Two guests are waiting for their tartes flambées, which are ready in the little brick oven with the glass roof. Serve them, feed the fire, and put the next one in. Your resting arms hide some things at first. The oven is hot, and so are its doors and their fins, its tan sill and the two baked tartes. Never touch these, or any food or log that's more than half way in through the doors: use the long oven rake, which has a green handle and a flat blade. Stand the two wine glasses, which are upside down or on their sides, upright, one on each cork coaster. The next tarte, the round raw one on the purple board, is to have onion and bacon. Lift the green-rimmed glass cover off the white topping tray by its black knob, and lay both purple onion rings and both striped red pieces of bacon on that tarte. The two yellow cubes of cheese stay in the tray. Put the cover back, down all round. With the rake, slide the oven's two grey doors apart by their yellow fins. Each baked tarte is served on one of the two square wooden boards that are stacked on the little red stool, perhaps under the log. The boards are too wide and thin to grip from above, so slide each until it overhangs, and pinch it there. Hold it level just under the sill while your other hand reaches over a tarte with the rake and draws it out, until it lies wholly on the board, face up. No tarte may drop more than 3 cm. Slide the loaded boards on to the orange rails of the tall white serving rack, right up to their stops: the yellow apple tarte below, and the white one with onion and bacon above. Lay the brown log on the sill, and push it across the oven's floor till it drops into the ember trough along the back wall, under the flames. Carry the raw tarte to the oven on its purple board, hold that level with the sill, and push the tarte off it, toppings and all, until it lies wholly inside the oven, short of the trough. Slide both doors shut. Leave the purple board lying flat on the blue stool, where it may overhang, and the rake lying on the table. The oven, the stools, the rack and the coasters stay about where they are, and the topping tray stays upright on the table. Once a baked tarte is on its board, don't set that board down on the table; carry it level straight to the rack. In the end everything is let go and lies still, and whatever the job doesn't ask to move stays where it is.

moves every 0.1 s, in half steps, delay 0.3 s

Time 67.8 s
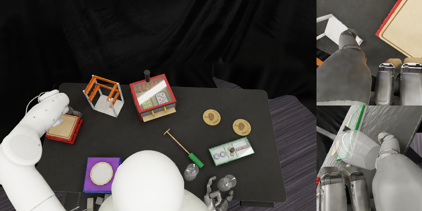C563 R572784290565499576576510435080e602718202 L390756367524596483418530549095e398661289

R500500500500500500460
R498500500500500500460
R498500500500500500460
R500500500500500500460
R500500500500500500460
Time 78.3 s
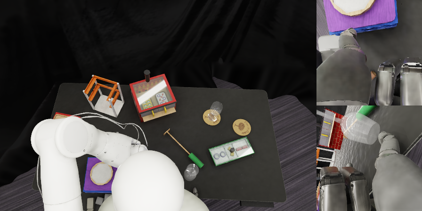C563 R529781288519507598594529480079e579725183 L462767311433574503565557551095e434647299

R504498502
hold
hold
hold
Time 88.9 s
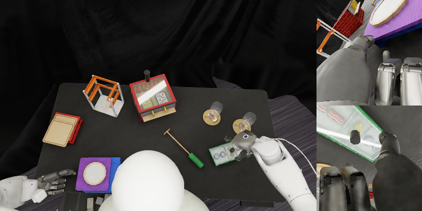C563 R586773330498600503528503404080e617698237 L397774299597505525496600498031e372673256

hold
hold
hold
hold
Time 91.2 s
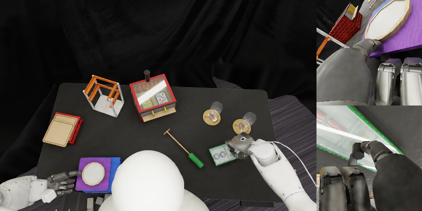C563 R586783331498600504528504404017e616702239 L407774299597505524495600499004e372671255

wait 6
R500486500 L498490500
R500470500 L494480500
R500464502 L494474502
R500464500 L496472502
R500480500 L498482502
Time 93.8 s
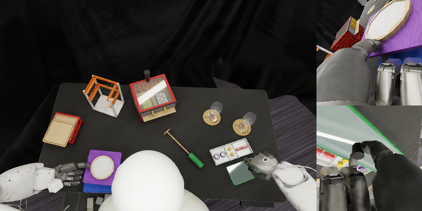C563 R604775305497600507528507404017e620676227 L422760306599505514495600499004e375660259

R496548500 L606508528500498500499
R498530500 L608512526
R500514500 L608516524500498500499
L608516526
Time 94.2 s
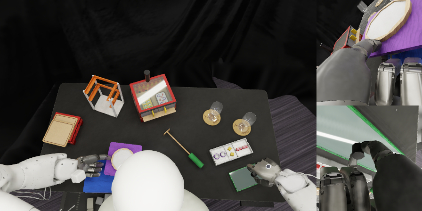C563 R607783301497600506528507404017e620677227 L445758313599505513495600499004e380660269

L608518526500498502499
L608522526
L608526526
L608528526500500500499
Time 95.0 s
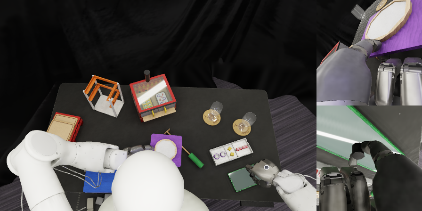C563 R607786301497600506528507404017e620680228 L492766326598506517494600499004e406674296

L541514510
L524508503500498500499
L510504501
hold
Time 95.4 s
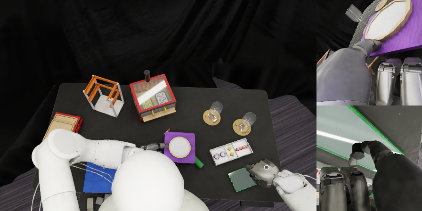C563 R607786301497600506528507404017e620680228 L507771330598505518495600499004e416682300

hold
hold
R500500500500502500522
R500500500500502500522
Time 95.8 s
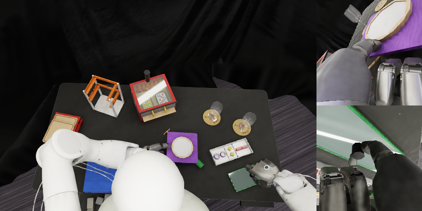C563 R607786301497600507528507404017e620680228 L509772330598506519495600499004e419684301

R500500500498500500515
hold
R500480500
R498462500
R477454519502498494500
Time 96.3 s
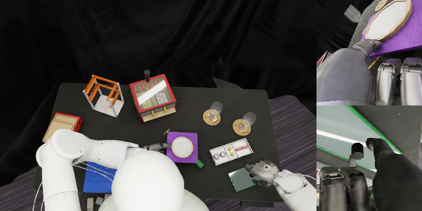C563 R607786301497600506528506404033e620679227 L509772330598506519495600499004e419684301

R454452537503496490500
R425462559507492486500
R406474576511490481500
R403486584513484481500
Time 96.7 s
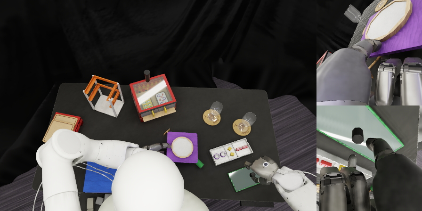C563 R603778304500600507529507404033e620677227 L509772330598506519495600499004e419684301

R409496584513478481500
R430508570507464476500
R453516559500450468500
R478522527491450488500
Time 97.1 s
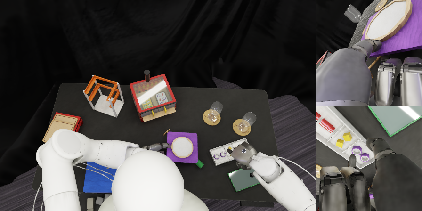C563 R584774320513598516540510409033e620686231 L509772330598506519495600499004e419684301

R497526512484440501500e491472577
R506520500483448509500e491480557
R506508494489470515500e494490530
R500502498495490510500
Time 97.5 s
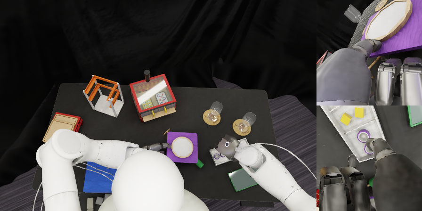C563 R575778327517597519565504424033e617694242 L509772330598506519495600499004e419684301

R500500500
hold
hold
hold
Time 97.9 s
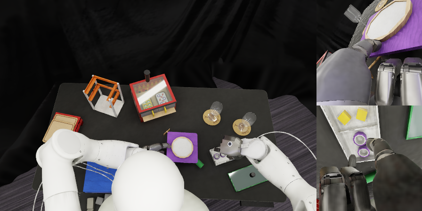C563 R575780326506599514578504438034e616692249 L509772330598506519495600499004e419684301

R502508502502498500495
R502518502502498502495
R502520500
R502518500500498500500
R500514500e497488516
R498512500e497484518
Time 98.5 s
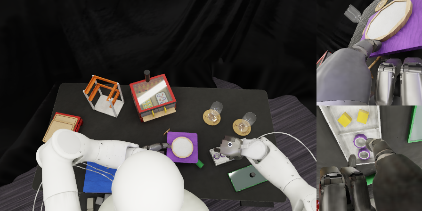C563 R576783326505599515579505439031e616692250 L509772330598506519495600499004e419684301

R498508504
R500512502
R500510500
R500508500
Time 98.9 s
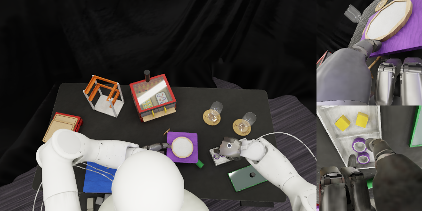C563 R576786326505599515579505440031e615691253 L509772330598506519495600499004e419684301

R500506500e497488512
Re499486510
hold
hold
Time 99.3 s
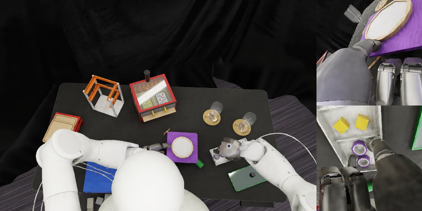C563 R576788326505599515579505439031e615692254 L509772330598506519495600499004e419684301

hold
hold
hold
hold
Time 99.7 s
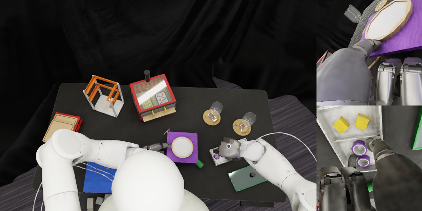C563 R576788326505599515579505440031e614690255 L509772330598506519495600499004e419684301

R500500500500500500470
R500500500500500500470
R500500500500500500480
R500500500500500500480
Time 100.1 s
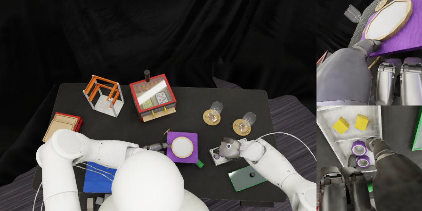C563 R576788326505599515580505440027e614690255 L509772330598506519495600499004e419684301

R500500500500500500480
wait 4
R500486500
R500472500
R502466500
R502468500
R502482500e502482500
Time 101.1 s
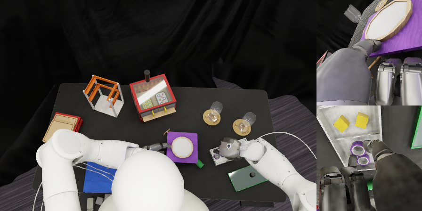C563 R576786326505599515580505440024e615690254 L509772330598506519495600499004e419684301

R500496500e500486506
hold
hold
hold
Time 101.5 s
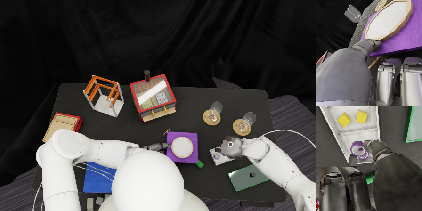C563 R576781326505599515579505439024e616687253 L509772330598506519495600499004e419684301

R488492503500504502490 L500500500498500500499
R478484503500508502490
R456468507498520500490 L500500500498500498499
R435454512496530500490 L500502500
R415444515498534500490e497480514 L500502500496500500499
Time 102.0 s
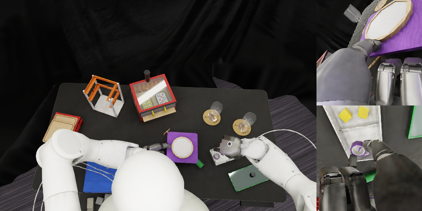C563 R574780327505599515578506438023e616686253 L509772330598506519494600498004e419684301

R405440516500538498490e492480527 L500500500494500500499
R399440516502538498490
R395446516504538500490 L500502500496500498499
R397460518502538500490
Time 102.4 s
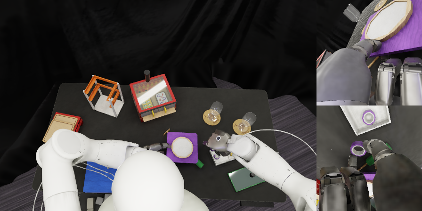C563 R558769330508599512561505421023e615684255 L509772330598506519495600497004e418684301

R399472516500538498490 L500500500496500500499
R420486511500528498490
R446498507500520500490
R474522506500512500490
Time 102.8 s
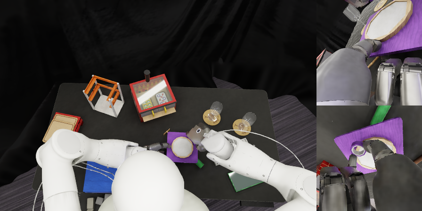C563 R533758335512599510531506405023e609684267 L509772330598506519495600495004e418684301

R492544500
R498538500
R500524500
R500512500
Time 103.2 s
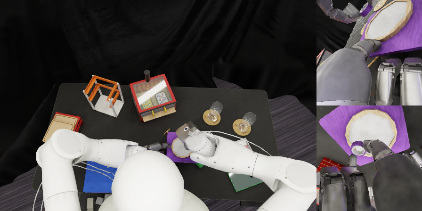C563 R527762336513599509522506403023e603687276 L509772330598506519495600494004e418684301

hold
hold
hold
R500500502500500500514
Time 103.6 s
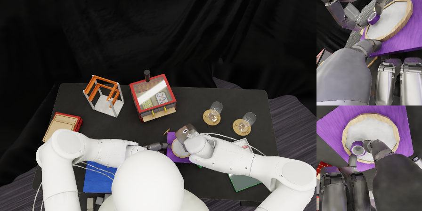C563 R526766336513599509522506403023e602688276 L509772330598506519495600494004e418684301

R500500502500500500511
R500500500500500500508
hold
R500484500
R500466500
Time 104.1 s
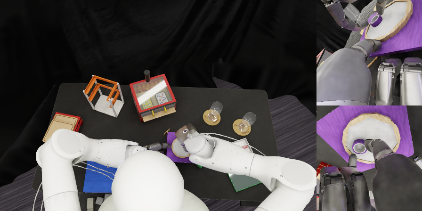C563 R526766336513599509522506403028e602688276 L509772330598506519495600494004e418684301

R508464500498502504500
R514468497497504510500
R542490492495516524500
R565510486494526534500
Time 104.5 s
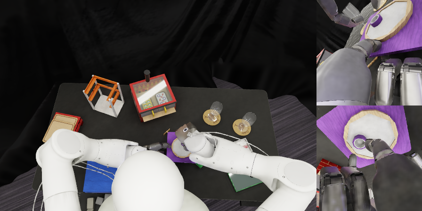C563 R527760336512599508522506402029e604687273 L509772330598506519495600494004e418684301

R593532478492540541500
R606546472493550547500
R612560469495552544500
R610568471496552540500
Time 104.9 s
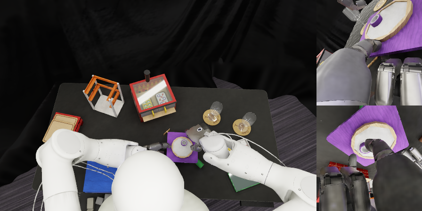C563 R537760334493600504506505400029e611687262 L509772330598506519495600494004e418684301

R593562474498546534500
R579556477498542530500
R553538485499528520500
R531522488501516510500
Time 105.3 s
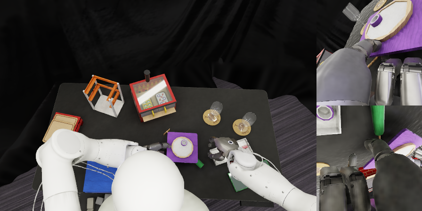C563 R560773328463592510467497405029e618688244 L509772330598506519495600494004e418684301

R514510495500506504500
R504504500
hold
hold
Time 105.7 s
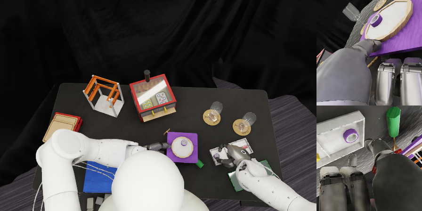C563 R570780325453587518451492413029e619689239 L509772330598506519495600494004e418684301

hold
R500508500500498502500
R498516500500494504500
R498518500
R500516500502498502500
R500516500
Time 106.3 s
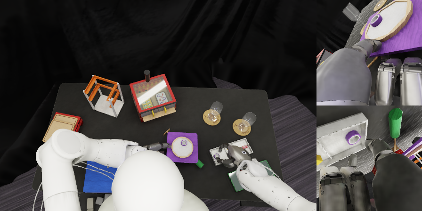C563 R570781325452586517453491412029e619689240 L509772330598506519495600494004e418684301

R500514500
R498512500
R500512500
R500510498
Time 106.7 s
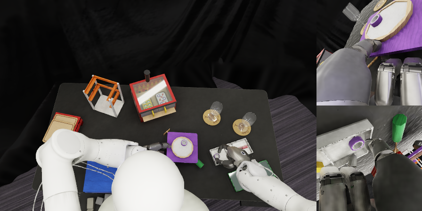C563 R570785325451586517454491411029e618691242 L509772330598506519495600494004e418684301

R500510498
R500506500
hold
hold
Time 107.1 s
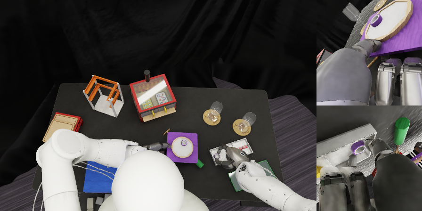C563 R570787325451586517454491411029e618692243 L509772330598506519495600494004e418684301

hold
R500500500500500500470
R500500500500500500470
R500500500500500500479
R500500500500500500479
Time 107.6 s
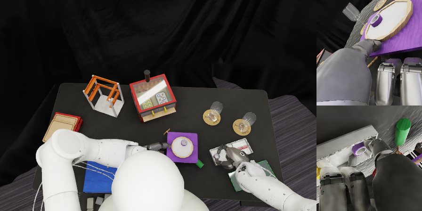C563 R570788325451586517454491411024e618692244 L509772330598506519495600494004e418684301

R500500500500500500479
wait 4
R500486500
R500472500
R502468500
R502466500
R502482500
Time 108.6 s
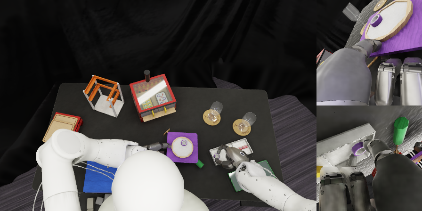C563 R570786325451585517454491411024e618691243 L509772330598506519495600494004e418684301

hold
hold
hold
R490490503500496500490
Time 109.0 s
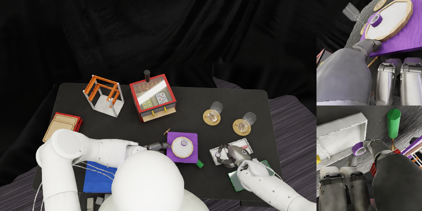C563 R570781325451585517454491411024e619689240 L509772330598506519495600494004e418684301

R480482505500492500490
R459462510500482500490
R437444516502474502490
R419434521502466502490
R409428521500462502490
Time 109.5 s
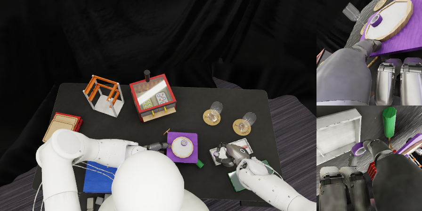C563 R567778326450586514459491409024e619689240 L509772330598506519495600494004e418684301

R401438522500462502490
R393448522500460500490
R391468523500458498490
R393484520502460498490
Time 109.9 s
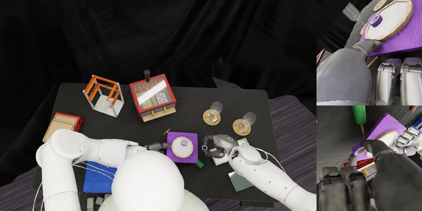C563 R548764330447585501484491402024e617688247 L509772330598506519495600494004e418684301

R415494515500466498490
R441502512500474498490
R470524506500486498490
R492544500
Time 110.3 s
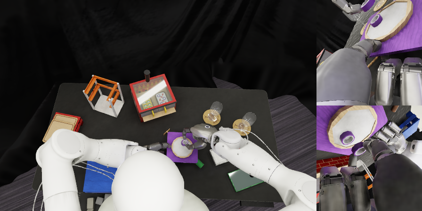C563 R526758334450585486513491401024e611690263 L509772330598506519495600494004e418684301

R498538498
R498526498
R500512500
hold
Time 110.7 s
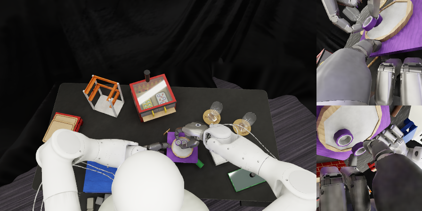C563 R520764335453586481522491403024e606692270 L509772330598506519495600494004e418684301

hold
hold
R500500502500500500514
R500500502500500500511
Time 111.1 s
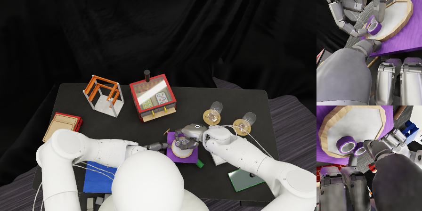C563 R520766335453586481522491403024e605693270 L509772330598506519495600494004e418684301

R498500500500500500508
hold
hold
hold
hold
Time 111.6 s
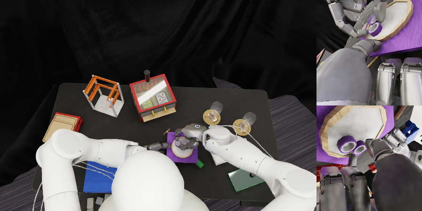C563 R520766335453586481522491403029e605693270 L509772330598506519495600494004e418684301

hold
R500484500
R500468500
R512464499502500498500
R520466499504498494500
R552486497507498486500
R580504493509496477500
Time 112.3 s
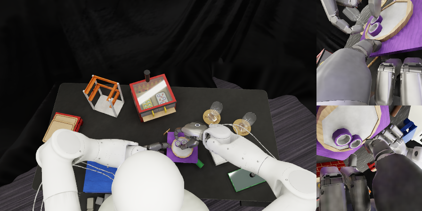C563 R520762335453586481522491403029e607691269 L509772330598506519495600494004e418684301

R604514492508496473500
R618518493510496471500
R620524495512496471500
R618528495512496473500
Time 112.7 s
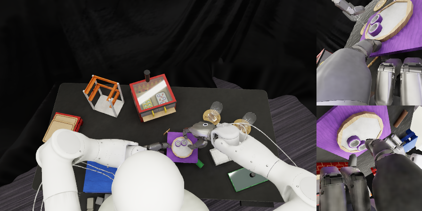C563 R533760334465592485524494403029e611687263 L509772330598506519495600494004e418684301

R618534497512498473500
R618538499512498473500
R614542501512498473500
R612546503512498473500
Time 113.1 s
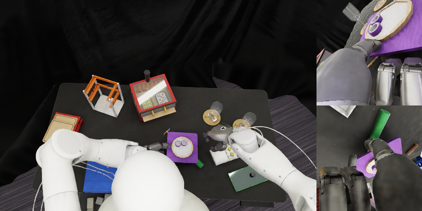C563 R559766333486599494526497403029e616685254 L509772330598506519495600494004e418684301

R602546502513498475500
R592542501511500479500
R562530500507500486500
R536518500505500490500
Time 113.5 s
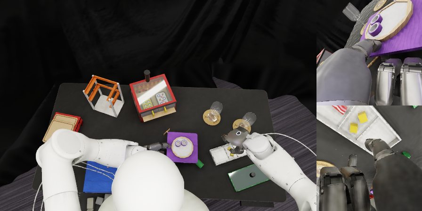C563 R584775334507600504528502404029e617685248 L509772330598506519495600494004e418684301

R516508501
R504502500
hold
hold
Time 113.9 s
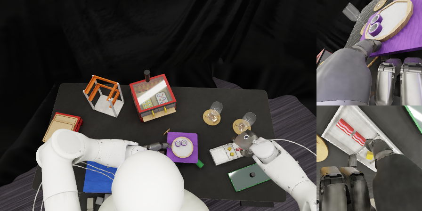C563 R596781334517598509528504404029e617686247 L509772330598506519495600494004e418684301

R502510500500500500486
R502520500500500500486
R500520500498500500494
R500516500
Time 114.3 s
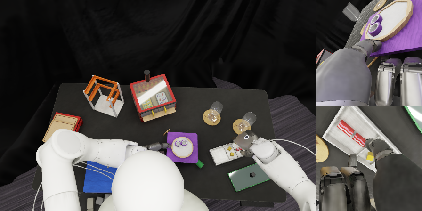C563 R597781334517598509528504404027e617686248 L509772330598506519495600494004e418684301

R498514500
R498514500
R500512500
R500512500
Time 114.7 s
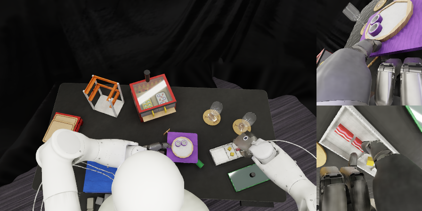C563 R597786334517598508528503404017e617687250 L509772330598506519495600494004e418684301

R500512500
R500510498
R502508494
R502508494
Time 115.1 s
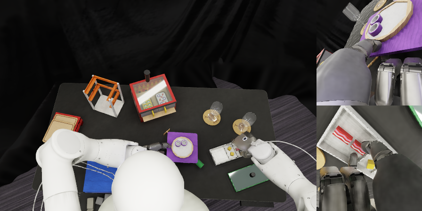C563 R597787335517598509528504404017e616688251 L509772330598506519495600494004e418684301

R502508494
R502508492
R502506492
R502506492
